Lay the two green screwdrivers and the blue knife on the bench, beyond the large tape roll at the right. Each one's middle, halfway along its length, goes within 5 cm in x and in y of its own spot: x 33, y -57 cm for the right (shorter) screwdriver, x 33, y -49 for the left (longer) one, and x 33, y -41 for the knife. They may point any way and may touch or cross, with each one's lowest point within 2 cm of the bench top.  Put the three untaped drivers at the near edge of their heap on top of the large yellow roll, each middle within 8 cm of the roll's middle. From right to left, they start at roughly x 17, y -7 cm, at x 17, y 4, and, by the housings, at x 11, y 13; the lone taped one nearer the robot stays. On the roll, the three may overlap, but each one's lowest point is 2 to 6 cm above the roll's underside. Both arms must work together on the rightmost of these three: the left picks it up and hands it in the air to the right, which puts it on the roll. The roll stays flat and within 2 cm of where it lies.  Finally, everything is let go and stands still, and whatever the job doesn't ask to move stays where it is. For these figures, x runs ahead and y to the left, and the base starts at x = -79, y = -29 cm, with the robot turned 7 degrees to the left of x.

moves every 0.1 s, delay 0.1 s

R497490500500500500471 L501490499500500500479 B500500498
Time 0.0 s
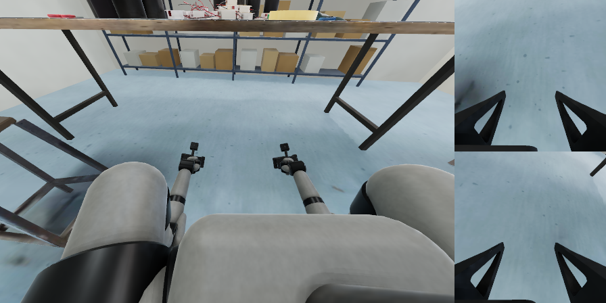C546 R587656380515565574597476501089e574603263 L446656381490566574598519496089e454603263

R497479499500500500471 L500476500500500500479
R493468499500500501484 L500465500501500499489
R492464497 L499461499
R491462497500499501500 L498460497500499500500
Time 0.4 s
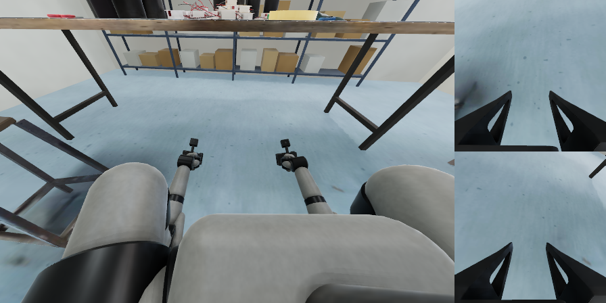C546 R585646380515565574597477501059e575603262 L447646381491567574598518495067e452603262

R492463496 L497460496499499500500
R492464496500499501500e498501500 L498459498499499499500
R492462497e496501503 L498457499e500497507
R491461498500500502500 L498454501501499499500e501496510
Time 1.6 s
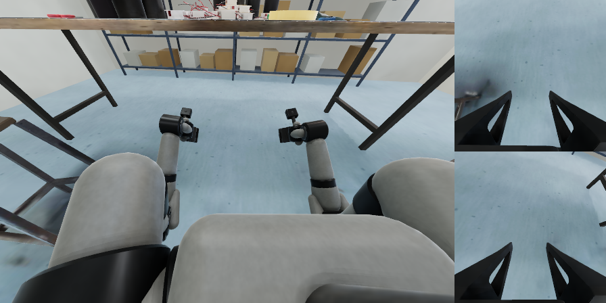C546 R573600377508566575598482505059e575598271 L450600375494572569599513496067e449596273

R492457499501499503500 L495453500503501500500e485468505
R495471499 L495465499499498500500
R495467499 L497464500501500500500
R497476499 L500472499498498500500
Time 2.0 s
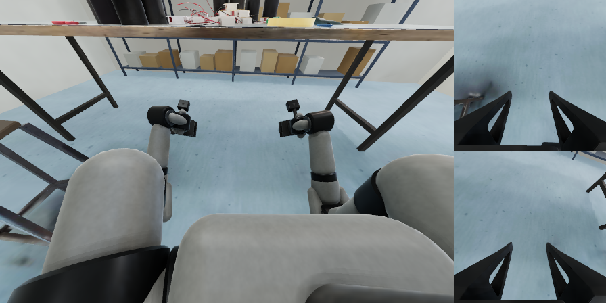C545 R573592377505565576598484507059e578596274 L453593374494571570599512496067e448592275

R495470498500500502500 L500467499501500499500
R495479498 L500474498498497499500
R493469499 L500469499500500499500
R495478499 L500476499499499499500
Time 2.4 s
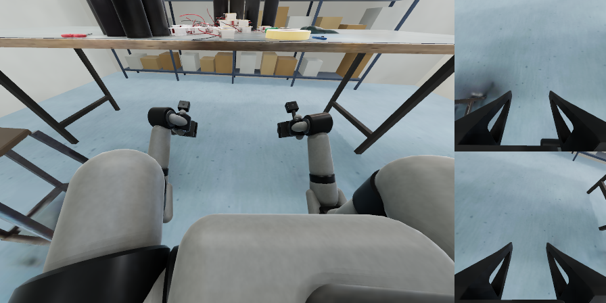C546 R569595375503565576599486507059e574598271 L451595372495572570599511496067e446594273

R498487499 L500482499497498500500
R497478498501500501500 L499476498499499499500
R497482497 L501479498498499499500
R495472499500500501500 L501468499500500499500
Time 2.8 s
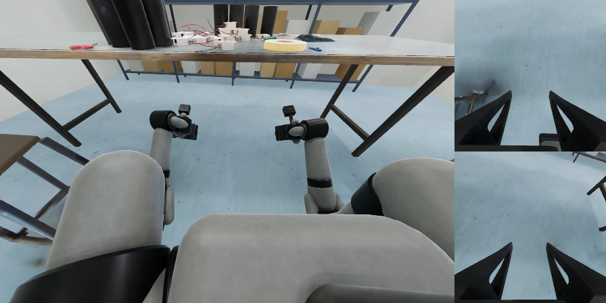C546 R568597379502564576599487508059e574599274 L452598376495573568599510497067e448594276

R495477500 L500474499499498500500
R495471498499500501500 L501469498500499499500
R497479498 L501476498499499499500
R495471498500499502500 L502468499500500499500
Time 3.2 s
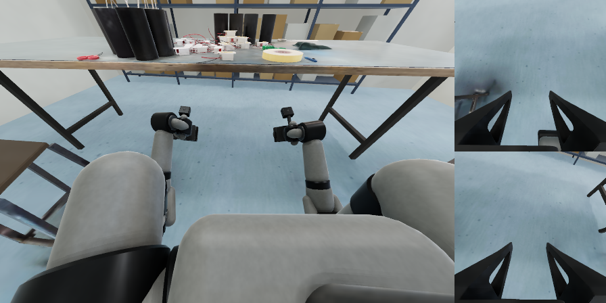C546 R566600378502564577599488507059e570601271 L451601376497574567599509495067e446596277

R495477499 L501475499499499499500
R494471498 L500470498500500499500
R495479498 L501476498499499499500
R494471498500500501500 L500469499500500499500
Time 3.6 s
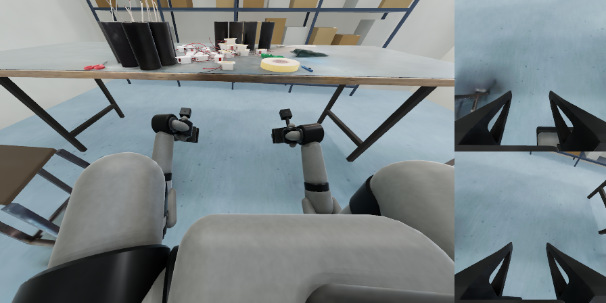C547 R565597380499564577599490510059e574597273 L454598375496575566600508498067e451592276

R497479499 L500475499499499500500
R494471499499500502500 L501468498498498500500
R492462497499500502500 L500461498502501499500
R494471498 L501469498498499499500
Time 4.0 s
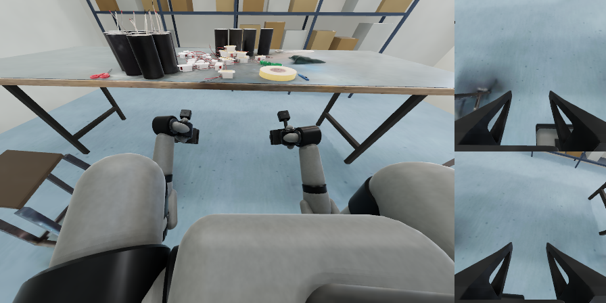C546 R561603376499564577599492509059e568602268 L452603373498575566600507496067e448597274

R493466500501499501500 L498466499500499499500
R496476500 L498475498497497500500
R495472498 L499470498500499499500
R495479498 L500474498497498499500
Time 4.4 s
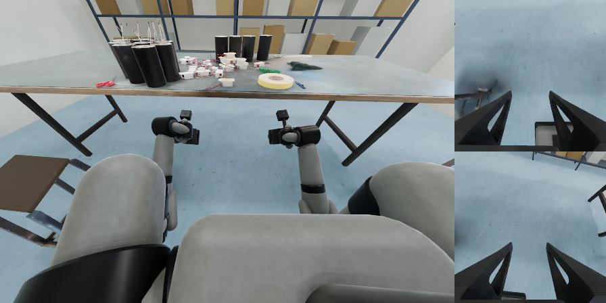C547 R559605377496563577599493511059e568605269 L453607372498575566600506496067e449600273

R494472498500500502500 L500469498500500499500
R497480498 L500474498497498500500
R495472499 L500470498500500499500
R496480498 L500475498497498499500
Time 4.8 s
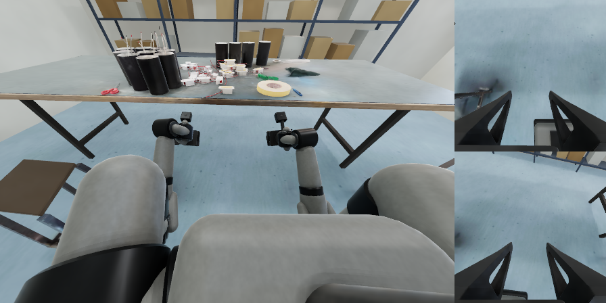C546 R559604377494563578599494512059e570602269 L455605372499576565600505497067e452597273

R495473498499499501500 L500471499500499499500
R498481499 L500476498497498500500
R495475498 L500472498499499500500
R496483498 L500477499498498500500
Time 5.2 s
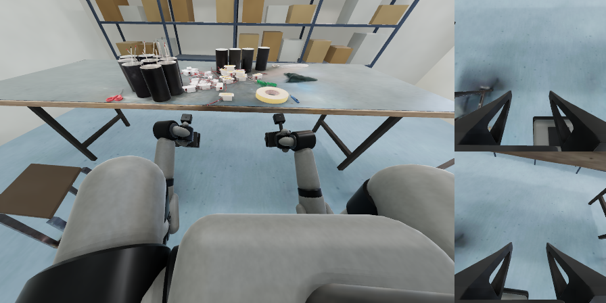C546 R553604375494562578599495512059e564602266 L451606370499577564600504496067e447597271

R495476498500500501500 L501472498497498499500
R495470498 L502467499501501499500
R496476499 L501473498498499499500
R496475499499500501500 L501471498497498499500
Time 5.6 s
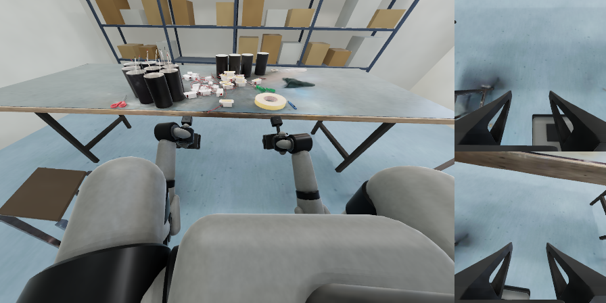C547 R554611374491562578599496514059e568607264 L455612367499578563600503499067e454602268

R496470498 L500469498500500499500
R496479498 L500475498498499500500
R495477499500500501500 L500473498
R495474498 L500469498498498500500
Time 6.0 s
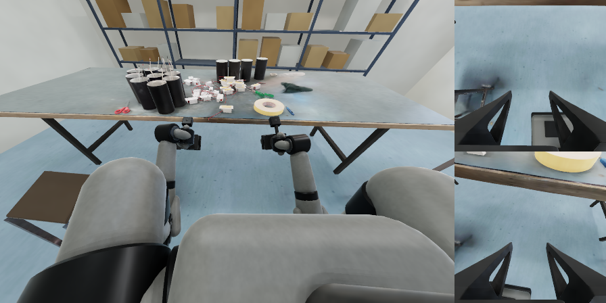C547 R552610375490562578599497515059e567605265 L456612368499578562600502498067e454600269

R494469498499500501500 L501466499500500499500
R496478499 L501474499498499499500
R497478499 L501473498
R494475498 L501469497
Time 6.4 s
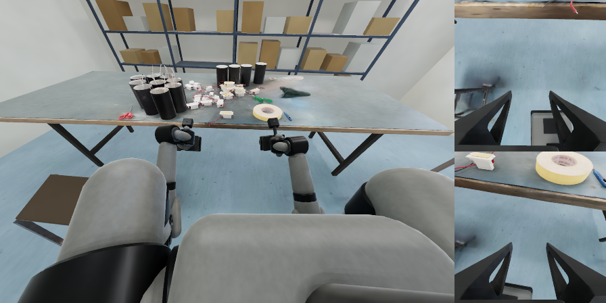C546 R554611375490562578599499514059e568606264 L460613368501579561600501497067e456601270

R494469498500500500500 L500466498501500500500
R497478499 L500474499498499500500
R497478499 L500474499
R495474497499500501500 L501470498
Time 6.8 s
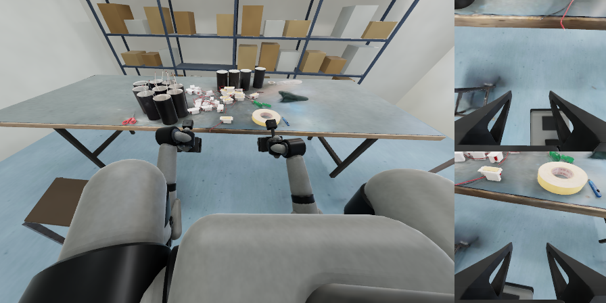C546 R553613375490561578599499514059e568606263 L461614368502580560600500497067e458601270

R494469498 L502465498499499499500
R497479499 L501475499
R498490499 L500486500
R501498498e494497500 L500493500e500497500
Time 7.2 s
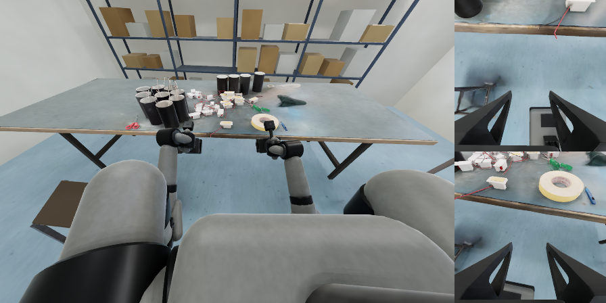C546 R547613377488561578599500515059e564607264 L458615369502580560600500498067e455602271

R501501498e494504501 L500497500e499503500
R498501498e496505503 Le499505500
R498500499e499505504 Le499506500
Re499505504 Le499506500
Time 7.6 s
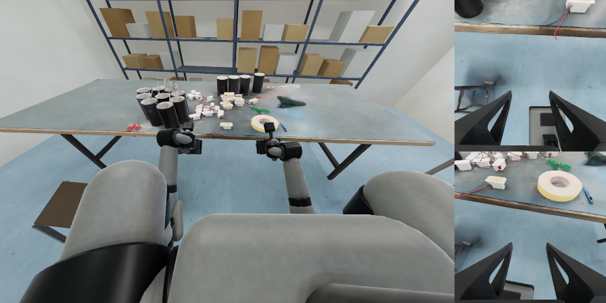C546 R548617374489561578599500515059e564609261 L459618366501580559600499499067e456604268

Re499505504 Le498506500
Re499505504 Le498506500
Re499505504 Le498506500
Re499505504 Le498506500
Re499505504 Le498506500
Re499505504 Le498506500
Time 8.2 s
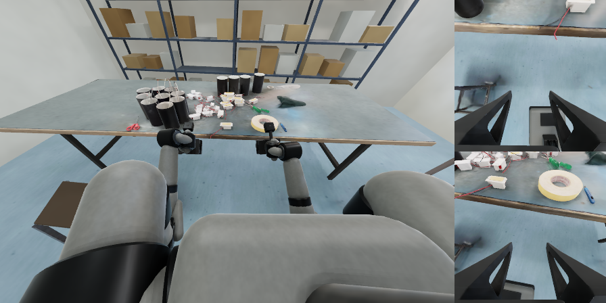C546 R548617374489562578599500514059e564609261 L459618366501580559600499499067e457604268

Re499505504 Le498506500
Re500505504 Le498506500
Re500505504 Le498506500
Re500505504 Le498506500
Re500505504 Le498506500
Re500505504 Le498506500
Re500505504 Le498506500
B505498500
B509496500
B514494500
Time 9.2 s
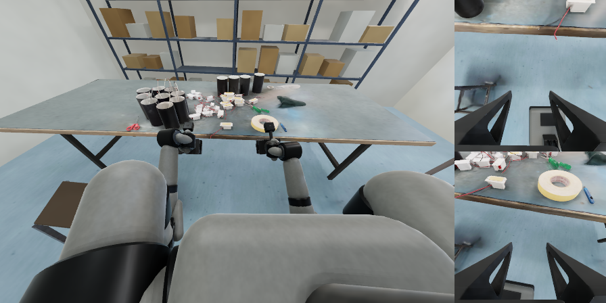C546 R548617374489562578599500514059e564609261 L459618366501580559600499499067e457604268

B517492501
B518492501
B518491501
B518492501
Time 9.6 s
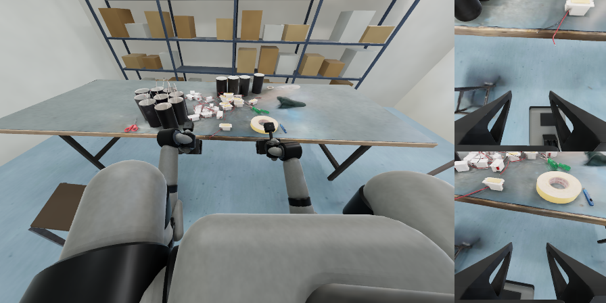C546 R546612372489562578599500514059e561604259 L457613364501580559600499498067e454599266

B518491501
B518492501
B518491501
B518492500
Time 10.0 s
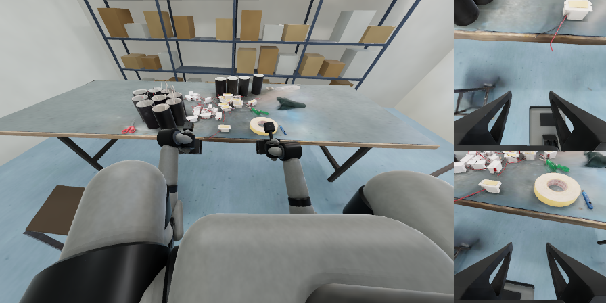C546 R548618375490562578599500513059e562610262 L458619368502580559600499498067e455605270

B518491500
B518492501
B518492501
B518492501
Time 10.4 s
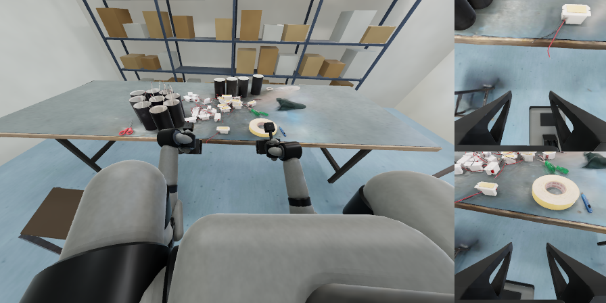C546 R546614375489562578599500515059e562606262 L457615367501580559600499499067e455601269

B518491501
B518491501
B518491501
B518492501
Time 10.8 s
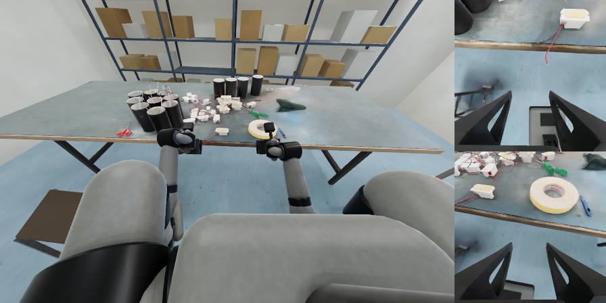C546 R548618375489562578599500514059e563610262 L459619367502580559600499498067e456604269

B518492501
B517492501
B517491501
B517491501
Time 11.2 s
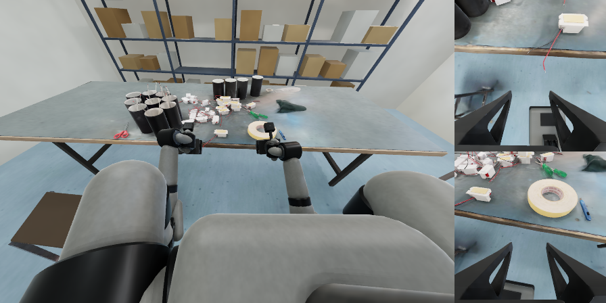C546 R548617376489562578599500514060e564609263 L458618368501580559600499499067e456604269

B518491501
B518492501
B518492501
B518492502
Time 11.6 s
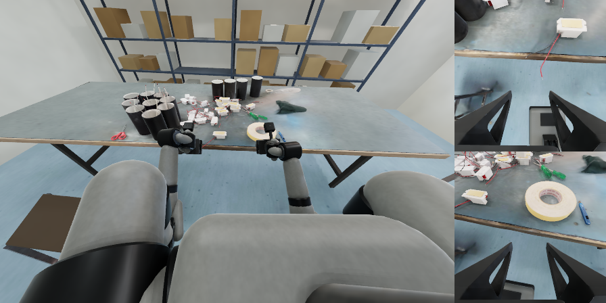C547 R549617374489562578599500514060e564609261 L459619366501580559600499499067e457604268

B518492502
B518491501
B518491501
B518491501
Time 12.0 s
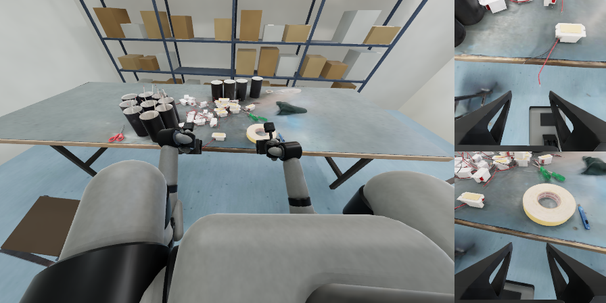C546 R549617374489562578599500514060e565608261 L459618366501580559600499499067e457603268

B518492501
B518492501
B518492501
B518492501
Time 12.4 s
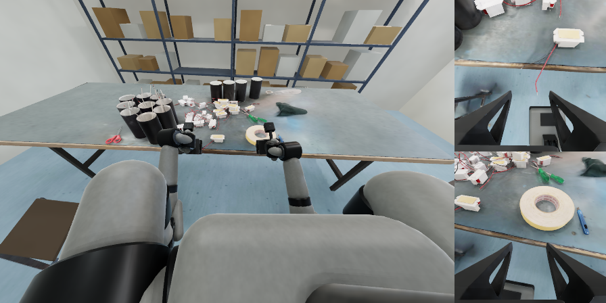C546 R547617376489562578599500514060e563609263 L458618368501580559600499499067e456604269

B518491501
B518491501
B518491501
B518492501
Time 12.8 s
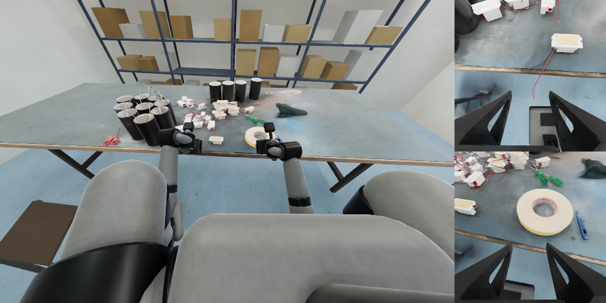C546 R545617375489562578599500514060e561608262 L456618367501580559600499498067e453603269

B518492501
B518492502
B518492502
B518491501
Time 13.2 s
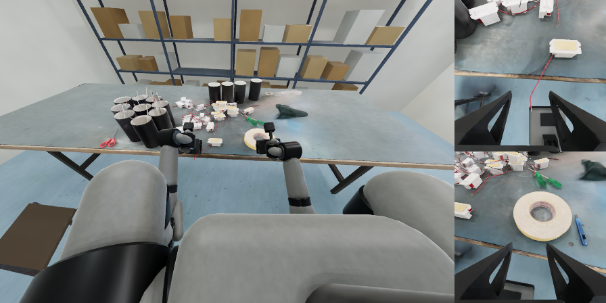C546 R546618376488562578599500515060e563609264 L457619368501580559600499500067e456604270

B518491501
B518491501
B518491501
B518492501
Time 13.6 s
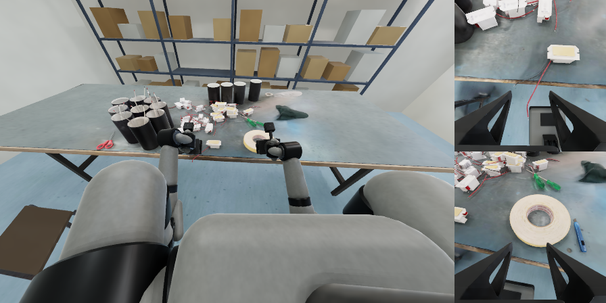C546 R548615376489562578599500514060e564607263 L459616368501580559600499498067e456602270

B518492501
B518492501
B518492501
B518491501
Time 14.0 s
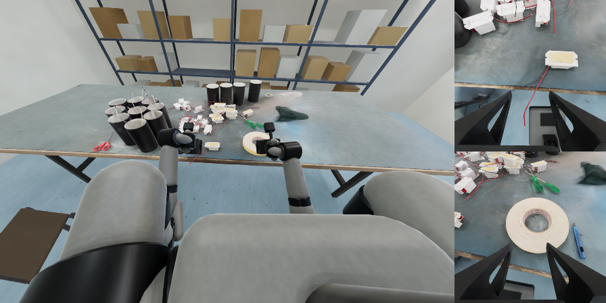C546 R548619375489562578599500514060e564610262 L458620367501581559600499499067e456605269

B518491501
B518491501
B518492501
B518492502
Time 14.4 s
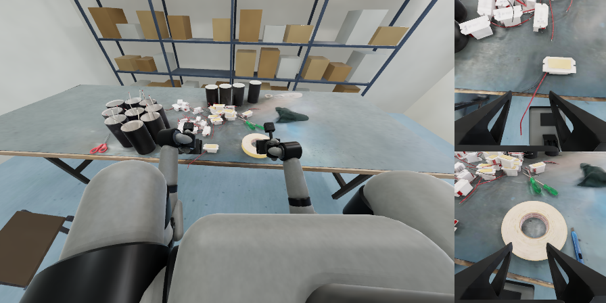C546 R544614379488562578599500515060e561606266 L455615371501581559600499499067e453601272

B518492501
B518492501
B518491501
B518491501
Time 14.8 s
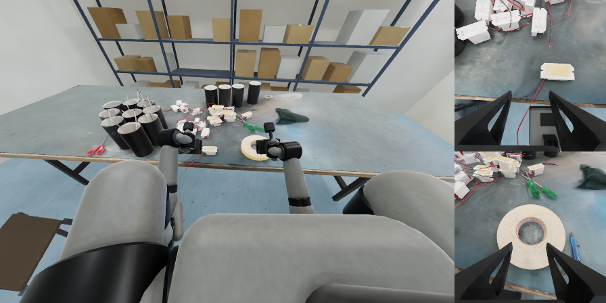C546 R545615376490562578599500513060e559606263 L456616370502581559600499497067e452601271

B518491502
B518491501
B518492501
B518492501
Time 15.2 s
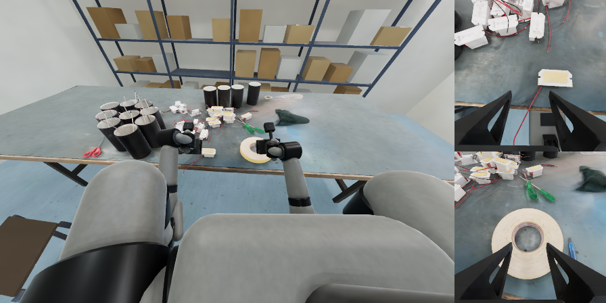C547 R547617373490562578599500513060e561609260 L457618367502581559600499498067e454604268

B518492501
B517492502
B517491501
B517491501
